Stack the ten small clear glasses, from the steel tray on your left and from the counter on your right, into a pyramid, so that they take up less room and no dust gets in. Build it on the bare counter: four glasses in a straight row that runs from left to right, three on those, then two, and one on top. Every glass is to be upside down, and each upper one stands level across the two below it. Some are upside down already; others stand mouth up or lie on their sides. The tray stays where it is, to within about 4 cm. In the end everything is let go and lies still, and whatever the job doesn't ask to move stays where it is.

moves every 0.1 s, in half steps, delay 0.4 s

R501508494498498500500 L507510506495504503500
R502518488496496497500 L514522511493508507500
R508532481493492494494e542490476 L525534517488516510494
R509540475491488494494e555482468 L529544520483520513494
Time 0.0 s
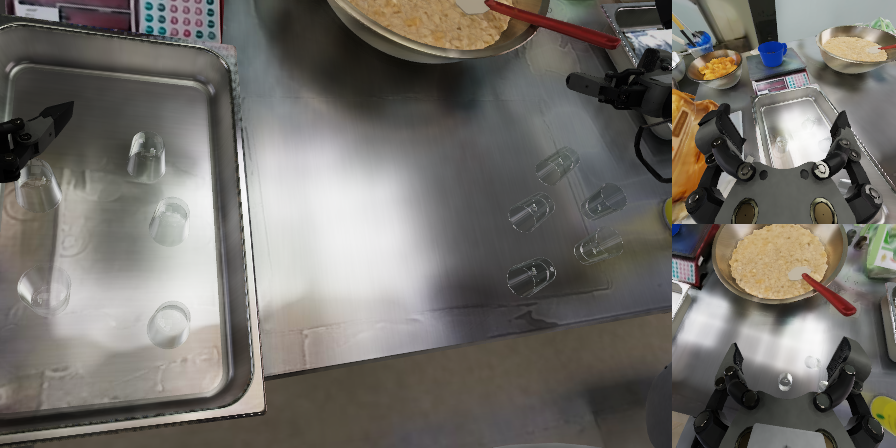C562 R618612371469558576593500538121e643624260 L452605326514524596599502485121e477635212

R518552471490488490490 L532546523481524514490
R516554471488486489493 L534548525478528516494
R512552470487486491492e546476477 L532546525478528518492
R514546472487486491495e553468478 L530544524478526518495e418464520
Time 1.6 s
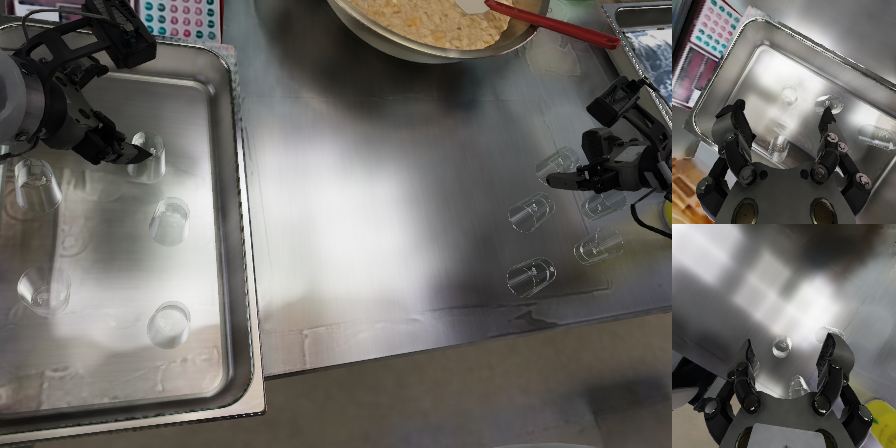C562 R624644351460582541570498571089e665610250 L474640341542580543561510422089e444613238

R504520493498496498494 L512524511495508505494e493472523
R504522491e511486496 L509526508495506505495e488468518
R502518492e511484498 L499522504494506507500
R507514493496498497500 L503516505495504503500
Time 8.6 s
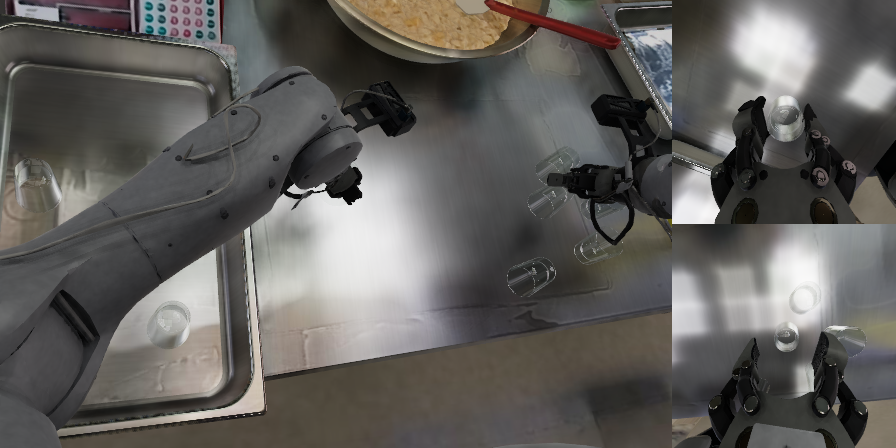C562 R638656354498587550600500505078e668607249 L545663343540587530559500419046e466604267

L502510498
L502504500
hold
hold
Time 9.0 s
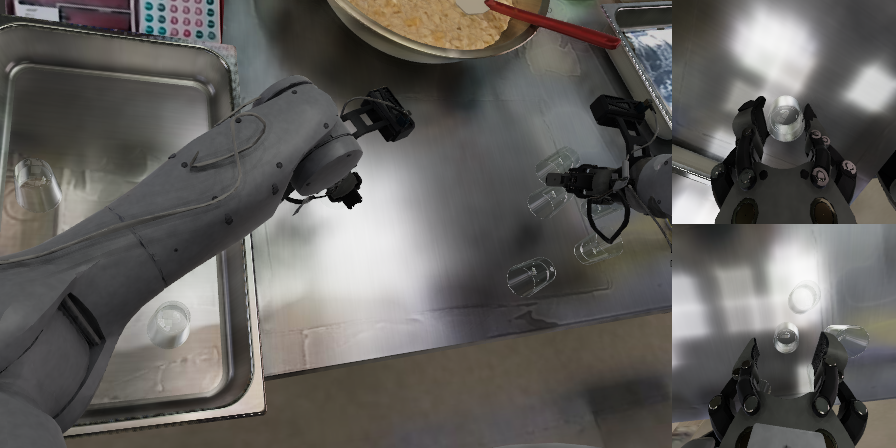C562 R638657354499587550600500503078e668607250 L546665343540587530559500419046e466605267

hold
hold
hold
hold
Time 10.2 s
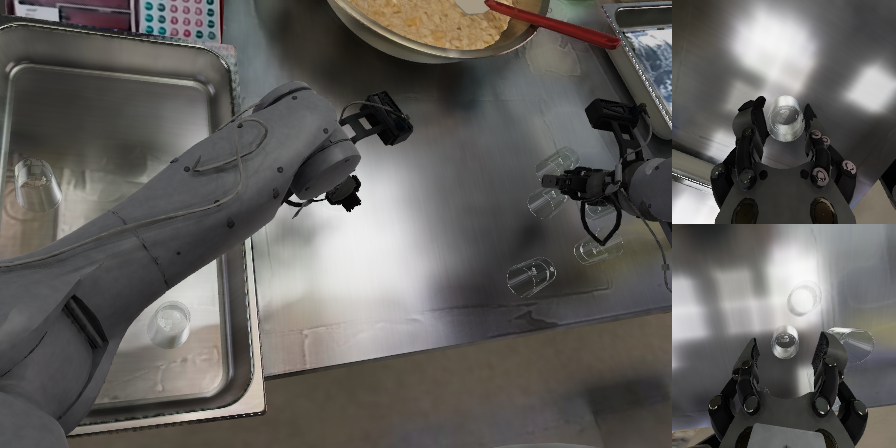C562 R638662355499586551600500502078e667608249 L546667343540587530559500419046e467605267

R497520495498500500488 L500506498
R497514495498500500488 L500504498
R496508497500500500488 L500502500500498500518
R498506498500500500488 L500502500500500500518
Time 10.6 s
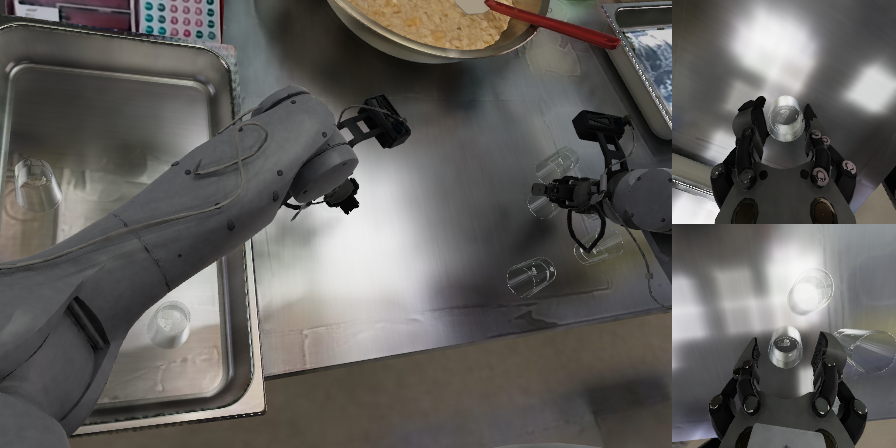C562 R638667355499586551600500502073e666610249 L546669343540587530559500419046e467606266

R496506497498500502488 L500502498500500500513
R496504497498500502488
R496502499500500500488
R496500499500500500488
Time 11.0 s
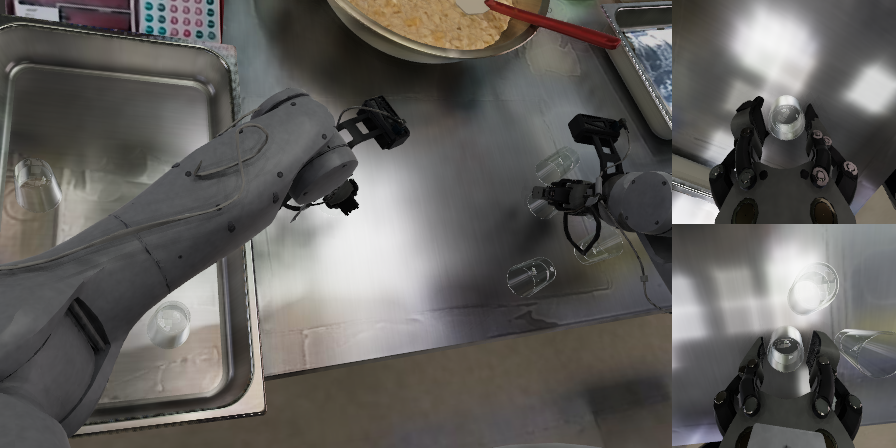C562 R638669355499586550600500502054e665611249 L546669343540587530559501419062e467606266

R496500499500500500494
R496500499500500500494
R496482499500500500494 L495490497
R496464499500500500504 L491480494
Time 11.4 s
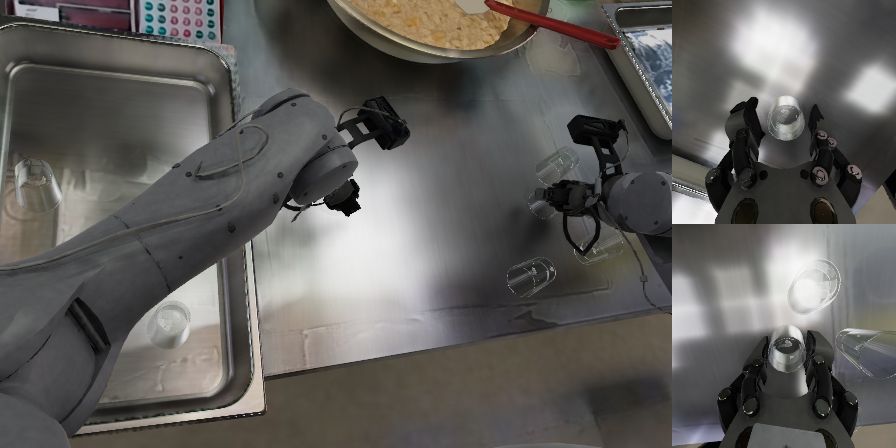C562 R638669354499587550600500502047e665611249 L546669343540587530559501419064e467606266

R471456500502494500500 L485466493
R447458497502488500500 L481458492
R450470496502490500500 L484464497
R444482497502484500500 L477470493
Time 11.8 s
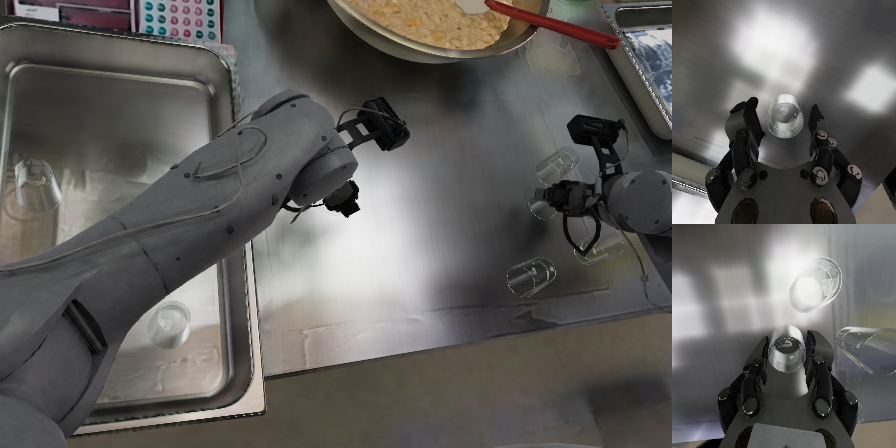C562 R637667354499587549600500502047e666610249 L545668342540587530559501419064e466606266

R432490494500476500500 L466470489
R428492493500474502500 L463470490500498502500
R430494494502472502500 L460474486500496502507
R426496491500470502500 L454474485502496502507e464500474
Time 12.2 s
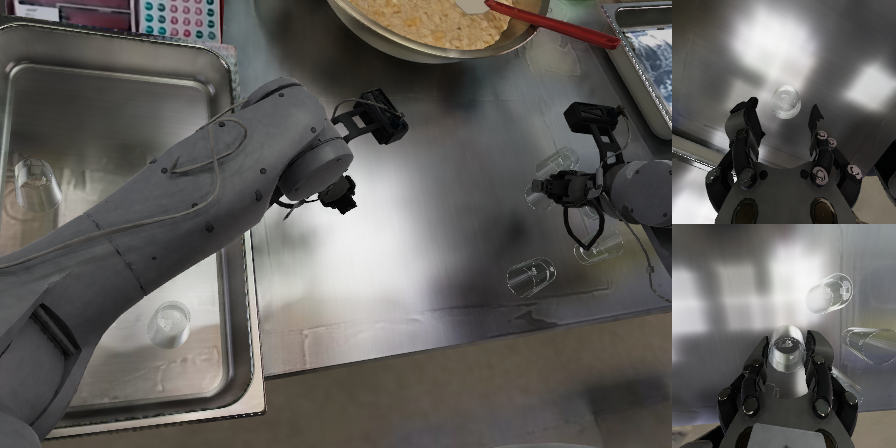C562 R628661353495587550599499510047e665610251 L541662340540587530559500419064e461604264

R440498494500476500500 L460484488500498502505
R440496496502476500500 L458488487500498500508
R430498492500470500500 L448486483500498502507
R444498493500476502500 L458488487
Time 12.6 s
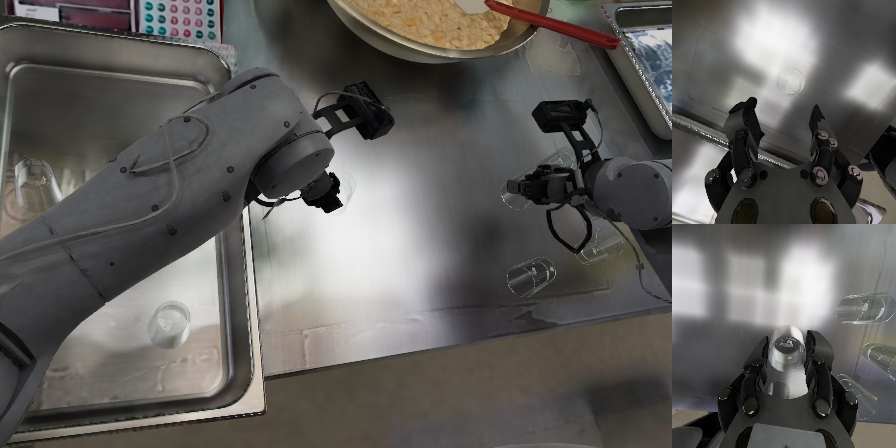C562 R614660351485587547595500530047e663611254 L532656337538587531561502421070e454602261

R445498497502476502500 L460490488500498502500
R436502495500470500500 L448490483500496502500
R448502495500478500500 L458494487
R448500495500478500500 L460494488500498502500
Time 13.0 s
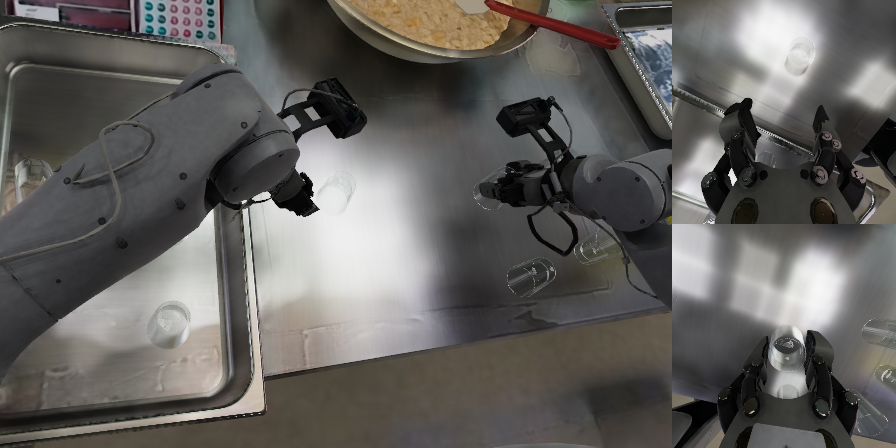C562 R603660350476587544588500547047e660612257 L524654334536588531562502421077e448602256

R436502493500470500500 L450494484500498502500
R446500495500478502500 L457494489
R446502495500478502500 L460496488500498502500
R434504493500470500500e478496530 L452494484
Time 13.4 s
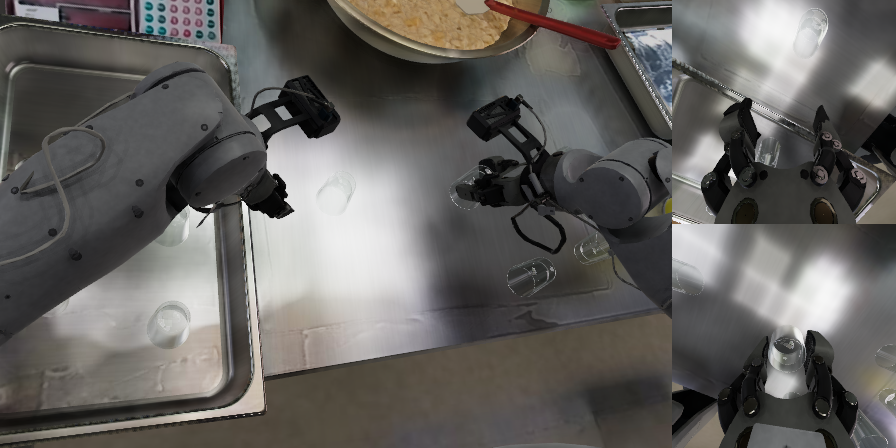C562 R593660349470587539578500562047e657613260 L515653331534589531563503422077e442600252

R442502494500478500500e482494527 L457496489500498502500
R445500497502478500500 L459498490
R436504495502474502500 L458500485500498502500
R434506493500476502500 L455500489
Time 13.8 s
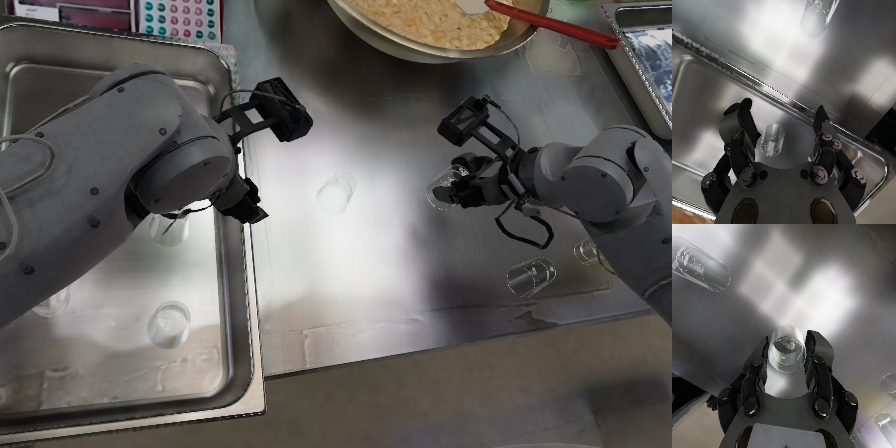C562 R579661347462587531563500577047e652614265 L504652328532589532564504424077e436597246

R446506495500484500500 L471504490
R456508497500488500500 L477506493
R462508494500490500500 L483508494
R470506496500494500500 L486506497500498500500
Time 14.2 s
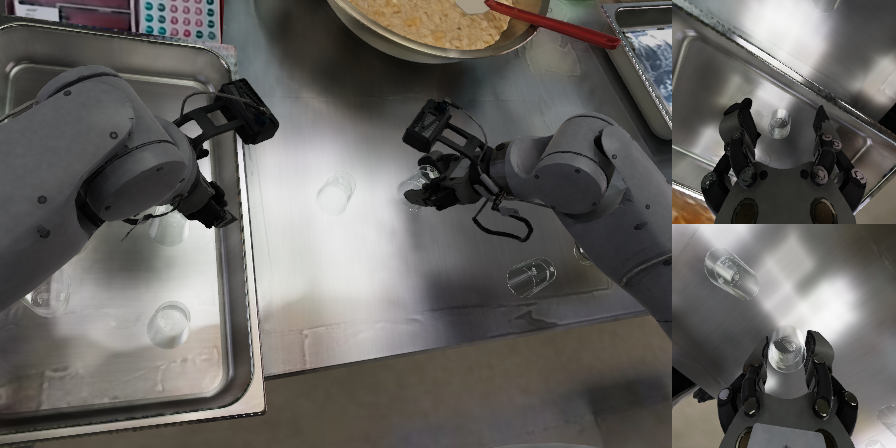C562 R569662345457587525551500586047e648614269 L497652326530590532565505424077e433595242

R474504497500494502500 L488504498
R480504500 L490502498
R482504498502496500500 L492502498
R482504498502494500500e496494509 L492502498
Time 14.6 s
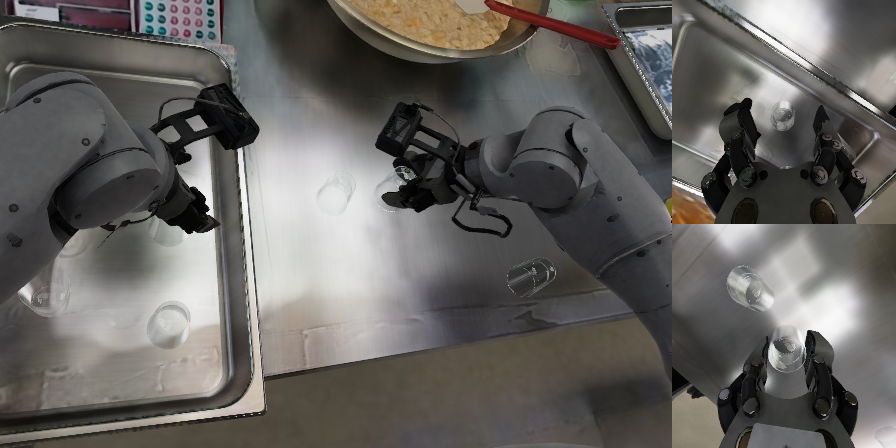C562 R562664345456587522545500589047e643615272 L493654325530590532566505425077e431594239

R482502496e496492511 L492502498
R488502500500496500500 L492502500
R492502500 L496502501
R492500500
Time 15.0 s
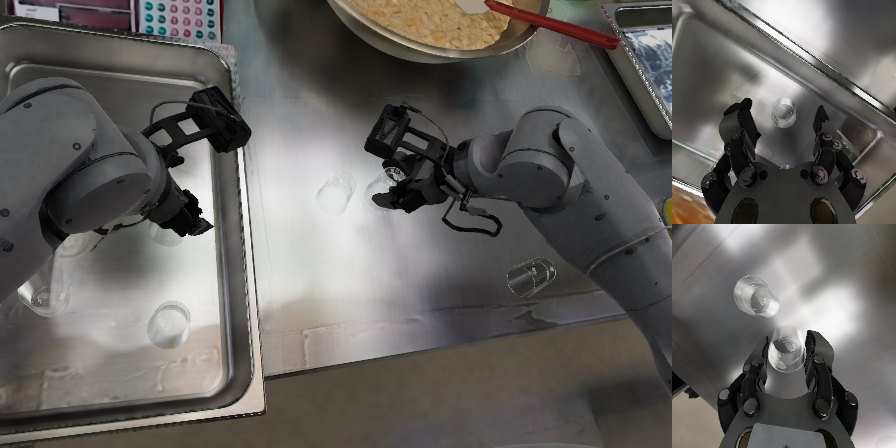C562 R559665344454586521542500591047e641615273 L492655324530590532566505425077e430593238

R494498499
R496498499
R496498499
R496498499
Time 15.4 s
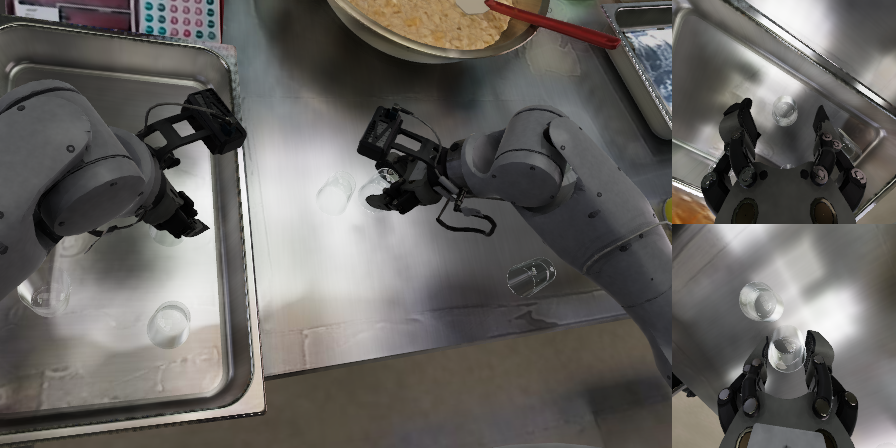C562 R558666344454587520541500591047e641614274 L491655324530590532566505425077e430593237

R496498499
R496498499
hold
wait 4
R500502500 L498510500
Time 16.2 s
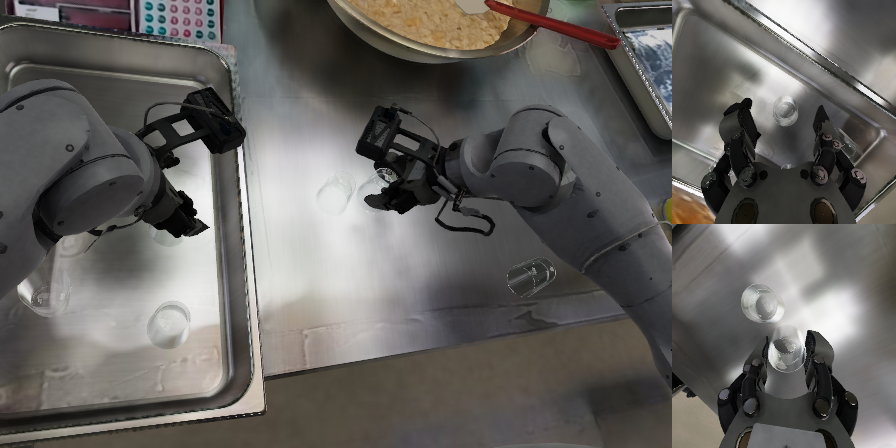C562 R557666344454586520540500591047e640614274 L491655324530590532566505425077e430593237

R498506502 L496522499
R496510501 L497534495
R496512499 L497540493
R498512500 L497538495
R498514498498500498500 L497536495498500502500
R500514498 L498530498500500502494
R500510498 L501524496500500502494
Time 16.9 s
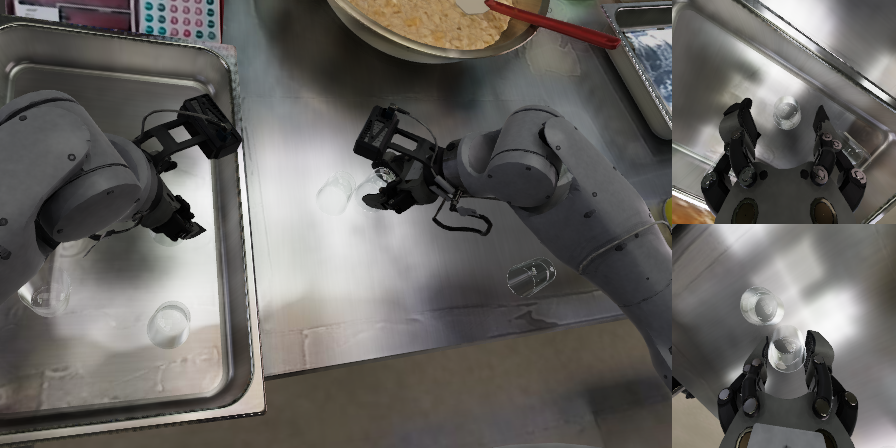C562 R557667345454586521541500591047e640615274 L490660324530590533566505425077e430594237

R502506498 L501516496498500500488
R500506498 L500510498498500500489
R500506498500500500517 L500506498500500500488
R500506498500500500517 L502502498500500500488
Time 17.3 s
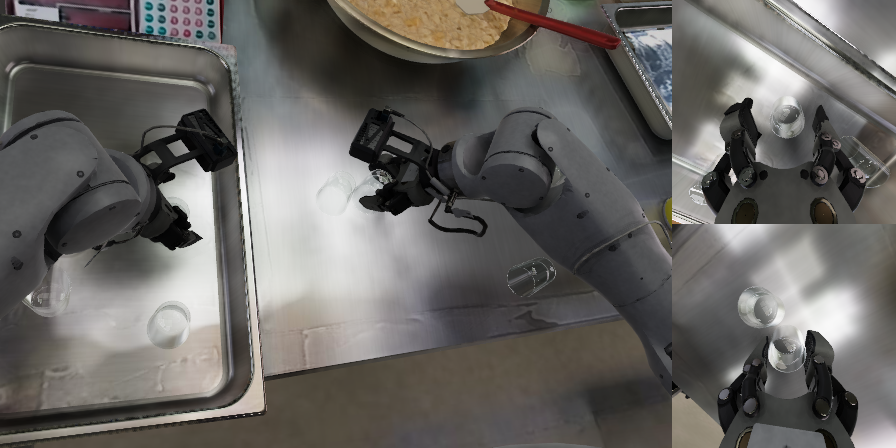C562 R556668345455587520541500591047e639615275 L489666324529590533566506425072e431596237

R501506496498500500512 L502502498500500500488
R501506496 L500502498500500500488
R501506496 L500500498500500500488
R503504496 L500500498498500500488
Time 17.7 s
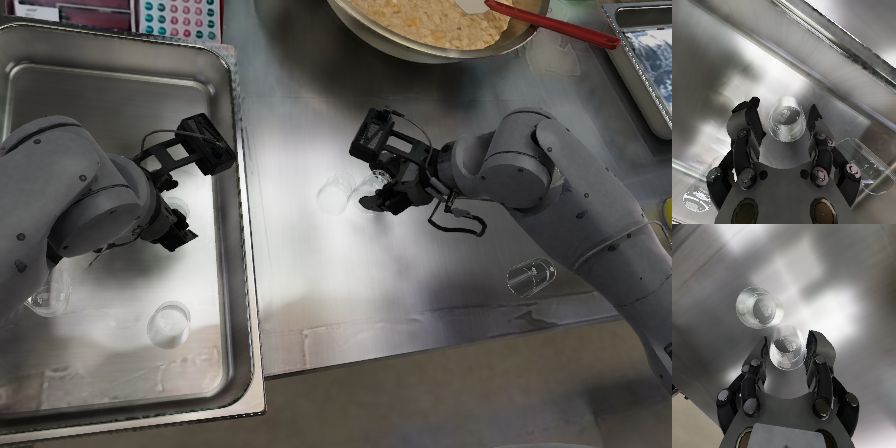C562 R556668345455587521541499591061e639615275 L489667324529590533566506425055e431597237

R503504496 L500502498498500500494
R502504498 L500502498500500500494
R509488496 L502484498500500500494
R514474493 L502468498500500500504
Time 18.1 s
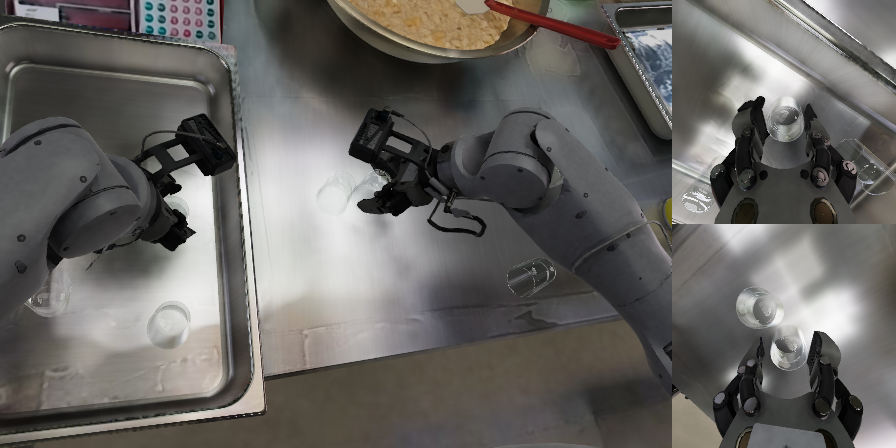C562 R556668345455587520541500591063e639615275 L489667324530590532566505425048e431596237

R535456489 L512442511
R553446482 L521428517
R568458477502500498508 L536430526502502498500
R573476474502498498508 L543440531e521510535
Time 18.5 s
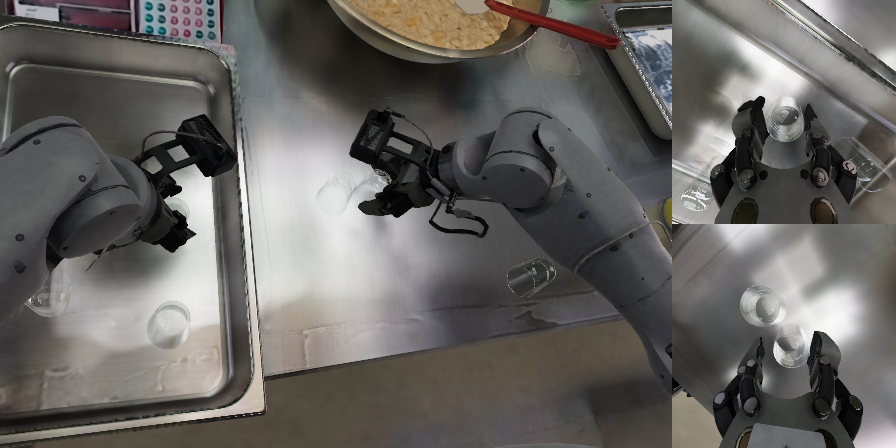C562 R558665343454587519540501592063e642614274 L490664323529590532566505425048e431596238

R571486474498498498506 L543448529501502496500e523510535
R571488474498498500508 L545452532501504494500
R571490472500498500507e563464462 L544454535
R573496472e561460461 L544456534503502496500
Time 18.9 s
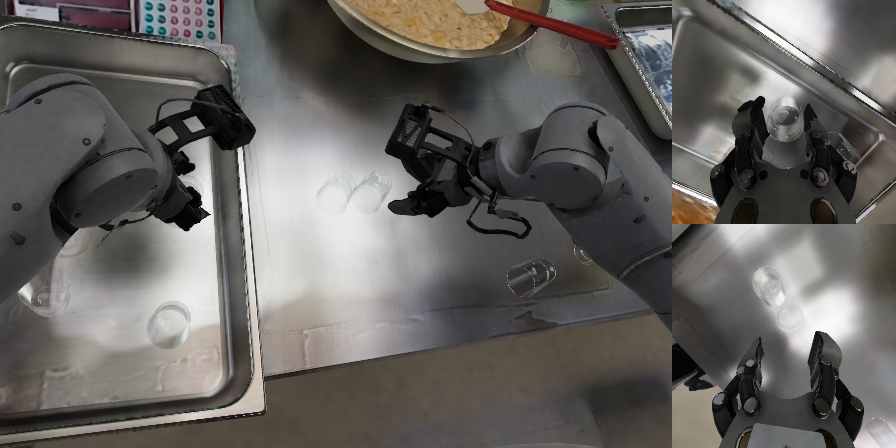C562 R567657339454586520539500592070e650610270 L495653327529590532565505424048e433595242

R575500472499498496500 L551468531501504496500
R576500469 L555480532
R573498472500500498500 L557486530501504496500
R573502470500498498500 L551512521e525496530
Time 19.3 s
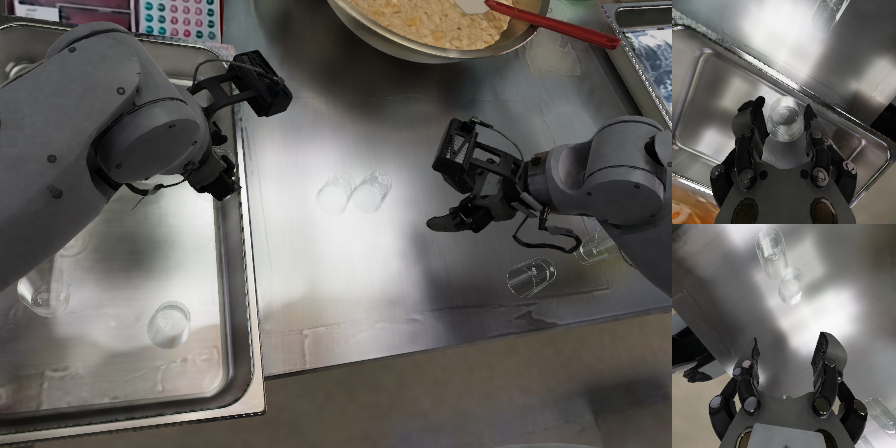C562 R580654334453586519537500593077e662605263 L504644333533589532564504423048e438596250

R576504469 L546538514501502496500e522502521
R573504470498498498500 L541550508498504498500
R573504470 L538552506
R573506470 L535556501500504498500
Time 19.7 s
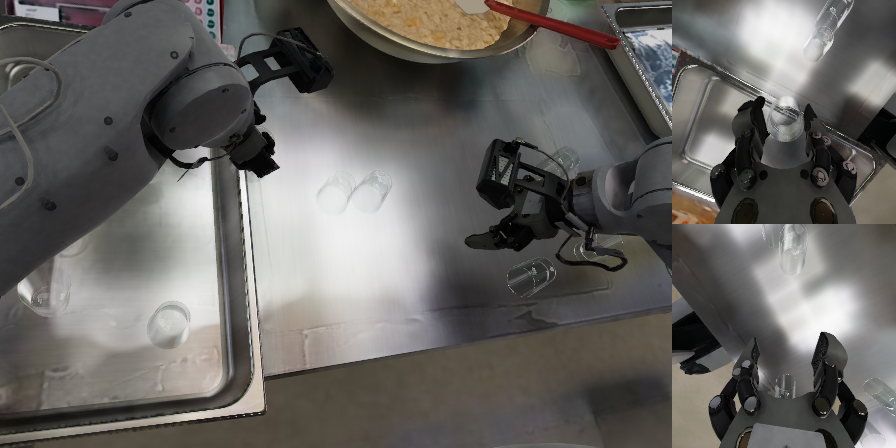C562 R593652328452586518535499594077e671597255 L515642339536588531562502422048e445597257

R569508471496500497500 L533554499
R549508479 L521538498
R540510486 L519530498
R533512486 L516528501498500498500
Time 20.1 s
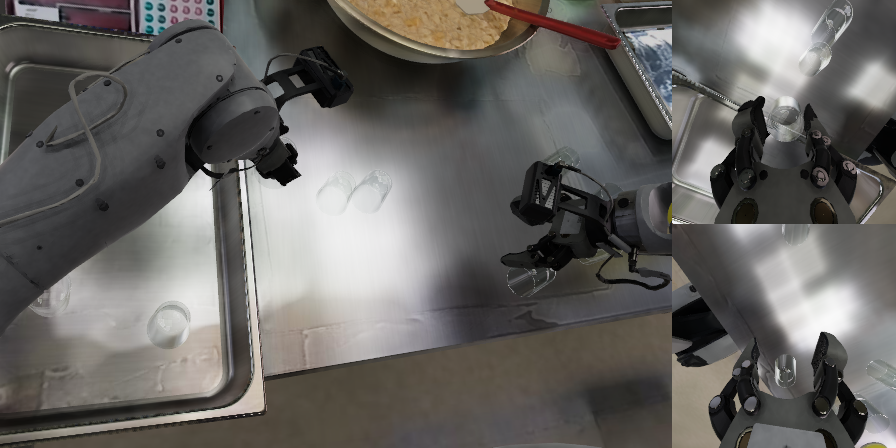C562 R606652323452586518534499594077e678587247 L522653341538587531560502420048e449599260

R536516485498500498500 L516528499
R529516486 L512522500
R525514489 L513518498
R520510490 L511516498
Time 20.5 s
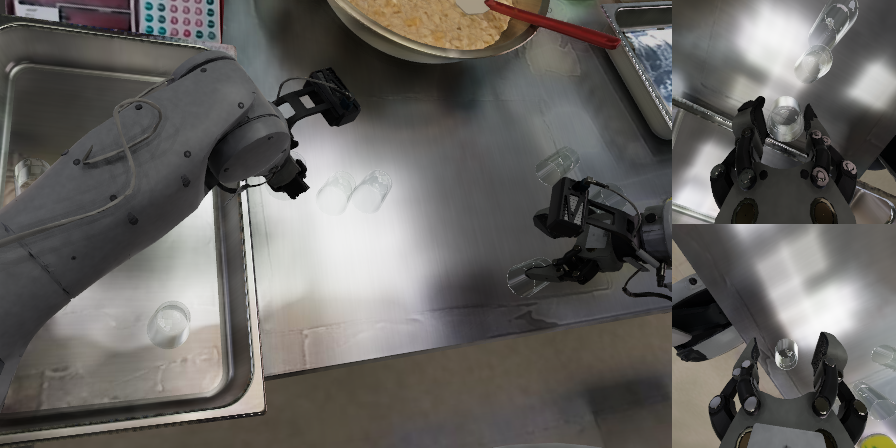C562 R613653320452586517533500594077e680580242 L526660341539587530560501420048e452602260

R518510491 L508514500
R518510491 L508512500
R518510491 L508512500
R518508491 L508512500
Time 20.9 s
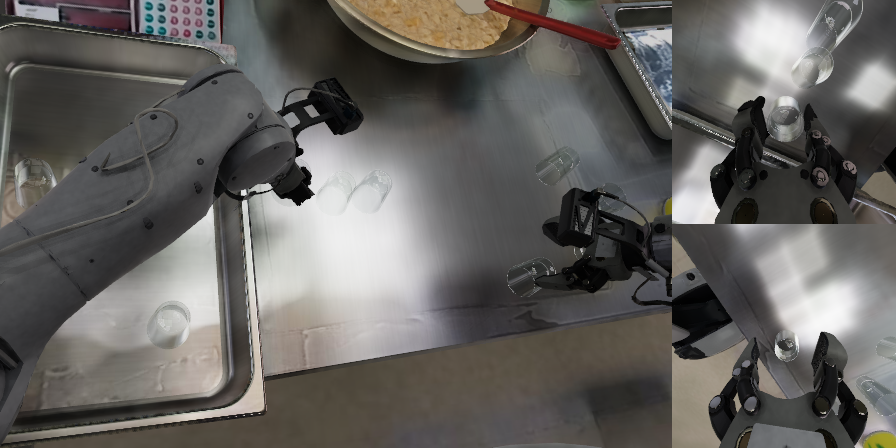C562 R617655318452586517533500594077e681577241 L528663341540587530560500420048e454603261

R512506492 L504508499
R507506495
R505504497
R505504497
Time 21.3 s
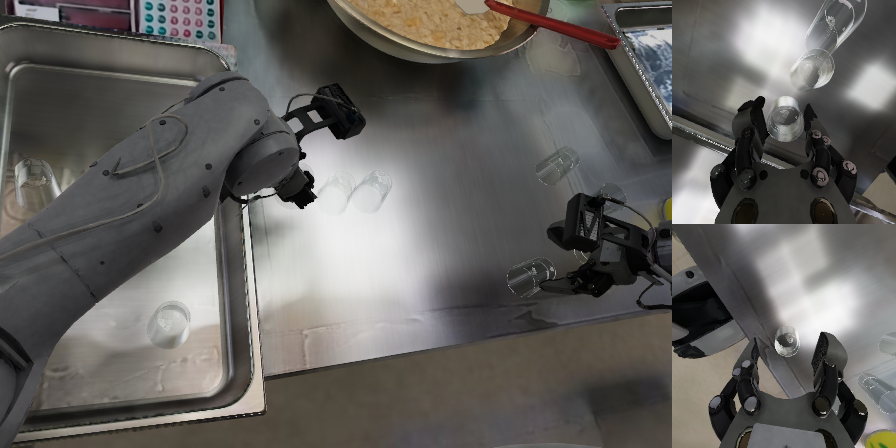C562 R619656317452586517533500594077e682575240 L530666341540587530560500420048e456604261

R503504496
R503504496
R503504496
R503504496
R503504496
R504504499
R504502499
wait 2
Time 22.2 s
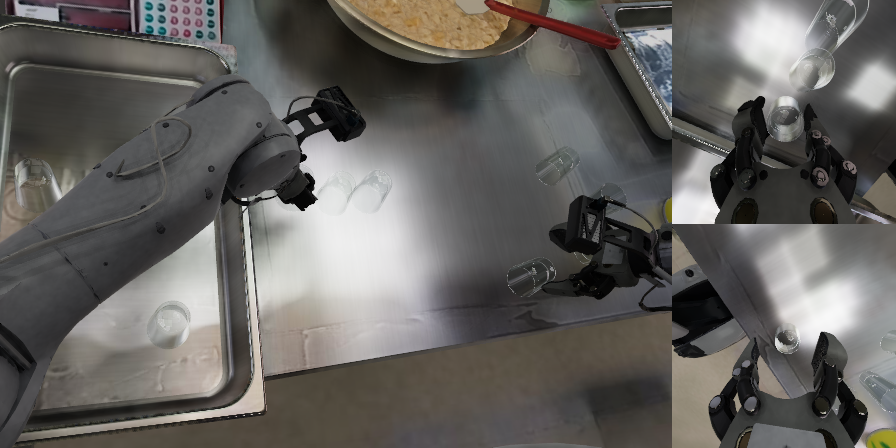C562 R620656317453587516533500594077e682574240 L530666341540587530560500420048e456604261

hold
hold
R500512500 L502502500500502500500
R500522500500498500500 L506506501
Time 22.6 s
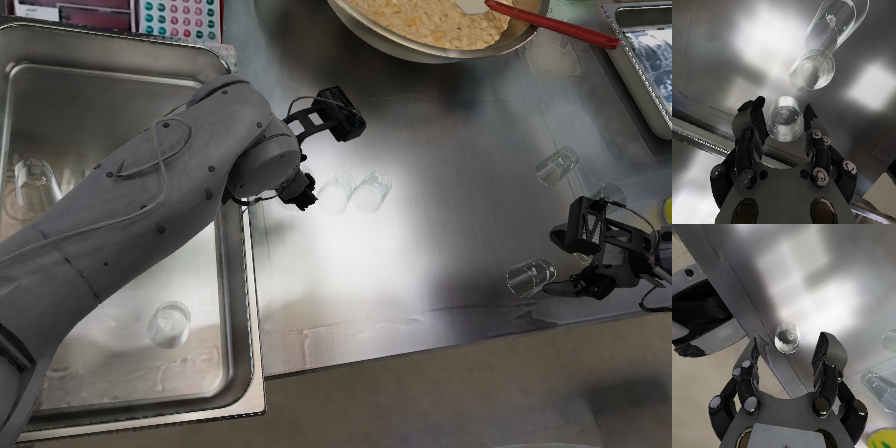C562 R620657317453587516533500594077e682575240 L530666341540587530560500420048e456605261

R496532499 L506508501
R496538501 L506510501502500500500
R496538501 L504510501
R498534500 L502512498
R498526500500500500494 L500510500
R498522500500500500494 L498508500
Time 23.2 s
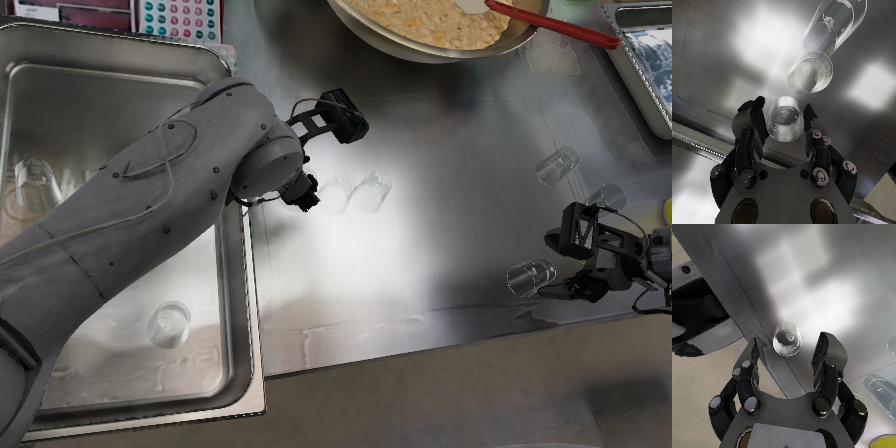C562 R621662317453587516532500595077e681577240 L531667342540587530559501419048e457605261

R496514501500500502488 L498506500
R498510502500500502488 L500504500
R498506502500500500488 L500502498500500500517
R498502500500500500488 L498502498500500500517
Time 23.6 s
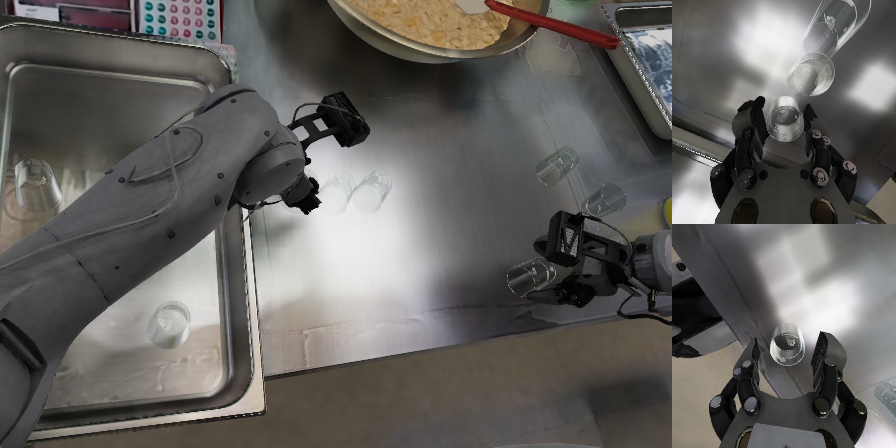C562 R621668317453587516532500595073e681580241 L532669341540587530559501419048e457605261

R498500500500500500488 L498502500500500500512
R498500500500500500488 L496502501
R500500500500500500488 L496502499
R498500500500500500488 L496502499
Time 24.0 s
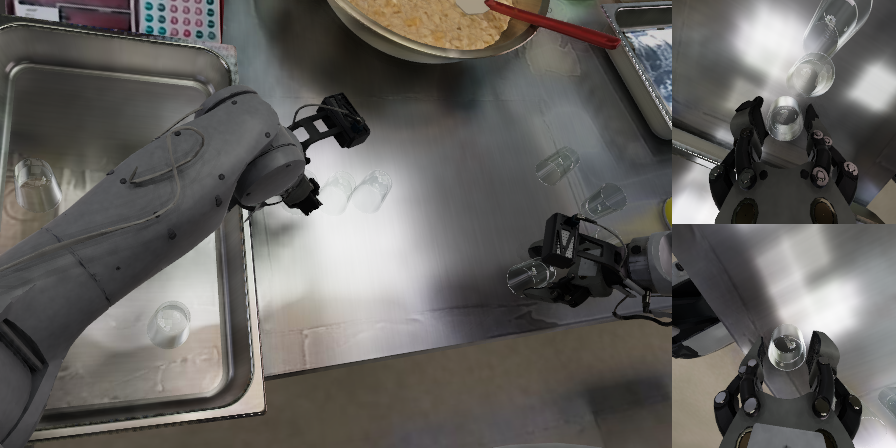C562 R620669317453587516532500595054e680581242 L532669341540586531559501419063e458606261

R498500500500500500488 L496502499
R500500500500500500494 L496502499
R500500502500502500494 L496502499
R500484502500502500494 L493484494
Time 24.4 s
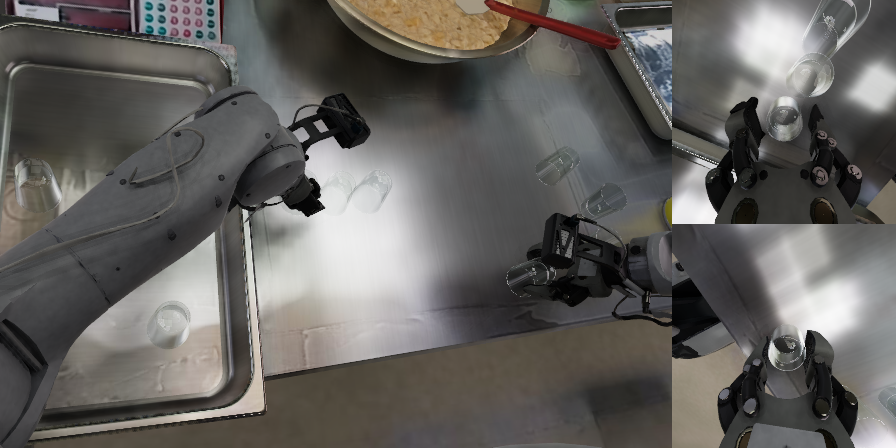C562 R620669317453587516532500595047e680582242 L532669341540586531559501419064e457606261

R498468500500500500504 L487466491
R483456515 L479448483
R468456528 L470440478
R461462529 L473448480
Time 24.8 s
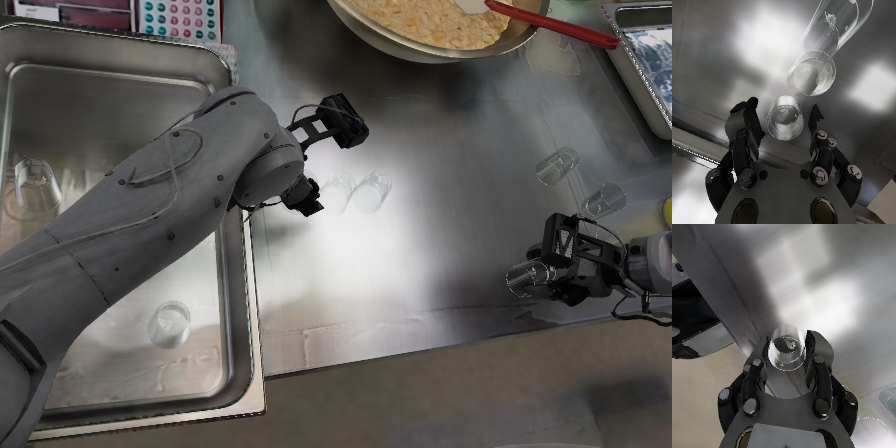C562 R620668316453587515532501595047e680581242 L532668341540587530559501419064e456605260

R454474534504502503500 L471458472500500502510
R447484538 L466460458500500502510
R437486540 L461460453500500502506
R455488530503502505500 L474476468e475496474
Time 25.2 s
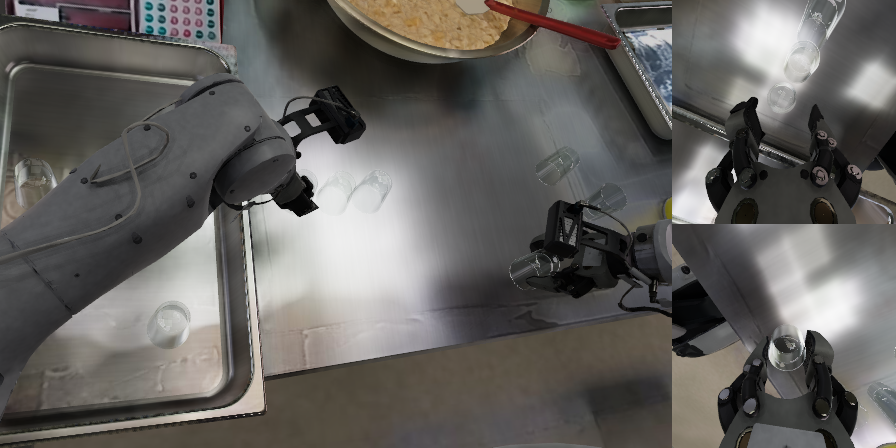C562 R616662319454587515532501595047e680583243 L527659336540587530559501419064e449602257

R455490532 L472486466500500502505e473498470
R452494535502504500500 L465488450499500504505
R437494540 L457488440
R454494527 L473490460
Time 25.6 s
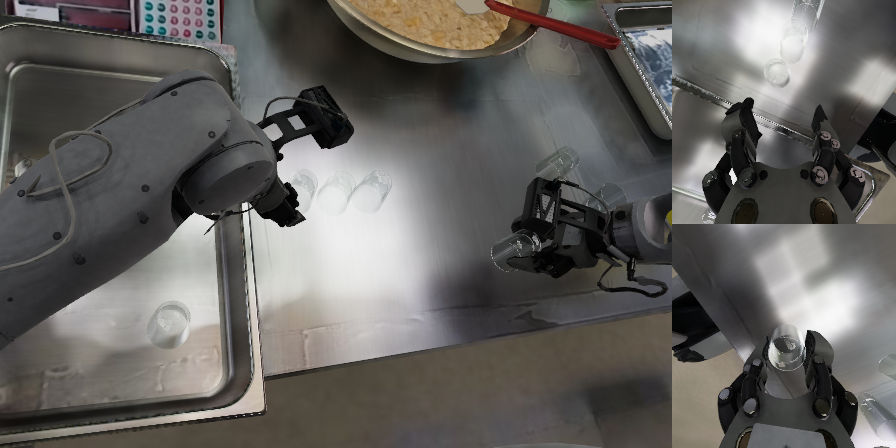C562 R607660325453587516534500594047e676591248 L520652328538587530559501419073e442599251

R456496528502502502500 L472498459500500502500
R452500533 L468498448499500504500
R437500536500504502500 L459500439
R454498527 L473500460
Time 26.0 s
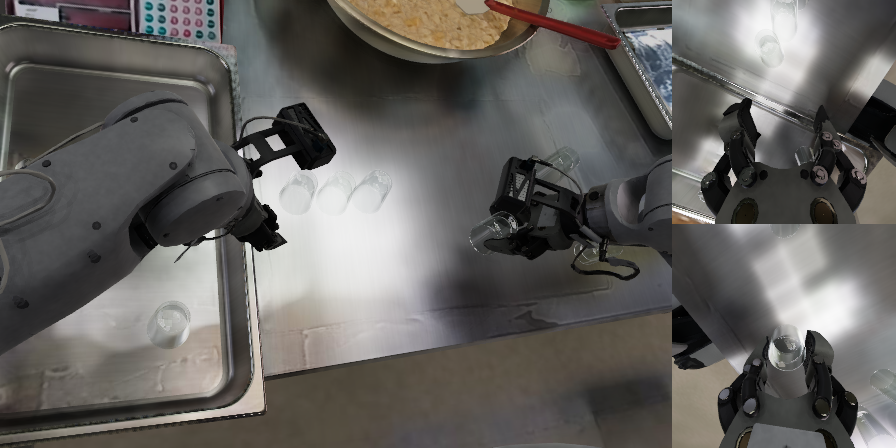C562 R598660330454587517535500594047e671598254 L513650319537588529559502419078e435597244

R454498527 L472504459500498502500
R450502533502502500500 L466504448
R442502533 L461506441499500504500
R454500523502502502500 L472506458
